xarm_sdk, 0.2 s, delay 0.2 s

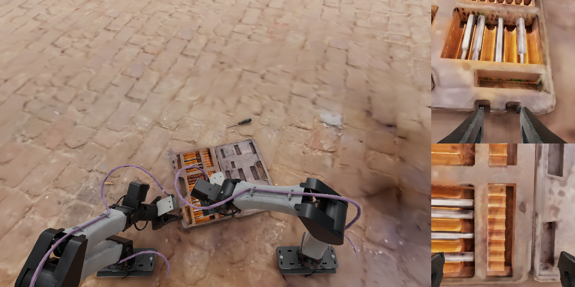R 188 -16 88, 36 4 -93, 24 -97 5, 90. L 153 149 49, 14 -74 -65, -96 -25 8, 29. Camera -121 0 933, 56 0 -83, -1 -100 0
right.set_servo_cartesian([188.0, -16.2, 88.5, 176.8, -20.9, 15.2])
right.set_gripper_position(850)
left.set_servo_cartesian([152.9, 149.0, 48.6, 173.2, -48.9, -70.2])
left.set_gripper_position(277)

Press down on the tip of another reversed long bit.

right.set_servo_cartesian([195.1, -17.3, 55.0, 175.7, -21.2, 13.6])
left.set_servo_cartesian([163.2, 133.5, 60.0, 179.4, -55.7, -77.3])
left.set_gripper_position(278)
